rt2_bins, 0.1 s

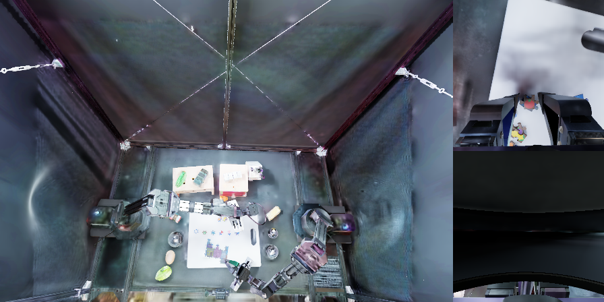R -188 -24 20, 53 78 -35, -83 56 -1, 0. L 13 -67 21, 3 -15 -99, -96 -27 1, 22. Camera -205 19 1252, 44 -2 -90, 2 -100 4

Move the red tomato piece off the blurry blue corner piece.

0 128 128 128 128 128 128 255 128 128 128 128 128 128 167
